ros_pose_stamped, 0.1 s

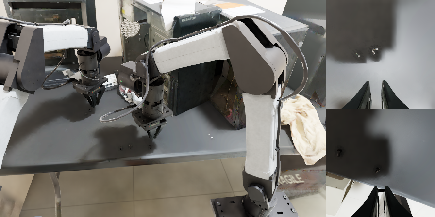R 238 -73 57, -2 -3 -100, 43 -90 2, 10. L 421 116 51, 0 0 -100, 76 -65 0, 16. Camera -259 -1 553, 77 -15 -62, -14 -99 7
right_pose: {position: {x: 0.2380, y: -0.0728, z: 0.0567}, orientation: {x: 0.976, y: 0.218, z: -0.011, w: 0.011}}
right_gripper: {position: 0.0098}
left_pose: {position: {x: 0.4209, y: 0.1156, z: 0.0507}, orientation: {x: 0.909, y: 0.416, z: 0.000, w: 0.002}}
left_gripper: {position: 0.0157}

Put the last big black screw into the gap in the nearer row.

right_pose: {position: {x: 0.2421, y: -0.0402, z: 0.0443}, orientation: {x: 0.985, y: 0.172, z: -0.003, w: 0.004}}
right_gripper: {position: 0.0060}
left_pose: {position: {x: 0.4331, y: 0.1323, z: 0.0431}, orientation: {x: 0.873, y: 0.487, z: -0.003, w: -0.005}}
left_gripper: {position: 0.0147}
